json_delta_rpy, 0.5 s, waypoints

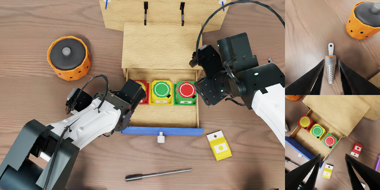R 322 -121 167, 34 26 -90, 60 -80 0, 58. L 271 214 72, 32 58 -75, 88 -48 0, 34. Camera 11 34 915, 35 2 -94, 1 -100 -2

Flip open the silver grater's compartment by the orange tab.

{"right": {"position": {"x": 0.1, "y": 0.0, "z": 0.1}}, "left": {"position": {"x": 4.3, "y": 13.6, "z": -17.1}, "rotation": {"roll": -0.1, "pitch": 0.0, "yaw": -0.2}}}
